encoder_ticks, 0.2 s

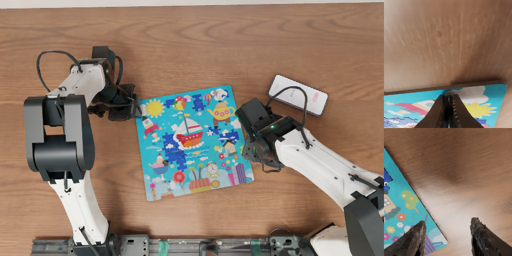R joints 30 90 49 -45 9 47, 241 -145 64, 14 -11 -98, -31 -95 7, 42. L joints 1 124 81 -51 22 -84, 374 202 20, -5 -37 -93, 100 -7 -2, 0. Camera 27 30 890, 33 1 -95, 0 -100 -2
2394,3074,2608,1535,2151,2579,42,2059,3459,2970,1470,2300,1095,0

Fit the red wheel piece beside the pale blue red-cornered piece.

2332,3051,2590,1524,2176,2682,43,2057,3474,2963,1473,2276,1097,0
